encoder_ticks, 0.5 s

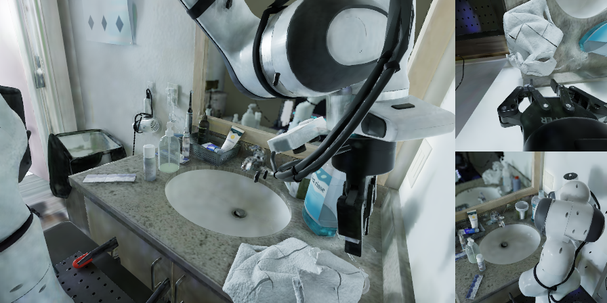R joints -26 -11 -25 -138 -21 139 59, 303 -422 176, 1 -25 -97, 99 -13 4, 50. Camera -35 -369 403, 80 45 -39, 53 -84 11
1755,1923,1759,476,1813,3625,2725,50

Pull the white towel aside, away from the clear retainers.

1739,2064,1724,511,1860,3741,2668,50
